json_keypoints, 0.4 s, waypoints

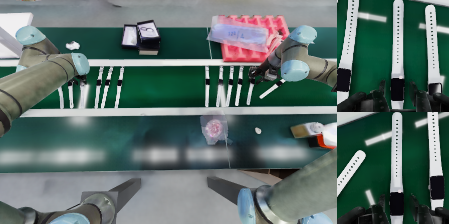R 634 -434 22, 0 0 -100, 36 93 0, 42. L 632 549 22, 0 0 -100, -15 99 0, 42. Camera 212 73 712, 32 -2 -95, -2 -100 1
{"right": {"points": [633.7, -434.5, 141.7, 622.6, -463.3, 21.6, 644.8, -404.9, 21.8]}, "left": {"points": [632.1, 548.6, 142.2, 627.5, 579.2, 22.3, 636.9, 518.5, 22.2]}}

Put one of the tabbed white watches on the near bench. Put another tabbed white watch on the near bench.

{"right": {"points": [633.7, -434.2, 134.1, 622.3, -462.9, 14.0, 644.3, -404.6, 14.1]}, "left": {"points": [632.6, 548.7, 135.1, 627.7, 579.5, 15.1, 636.9, 518.3, 15.0]}}
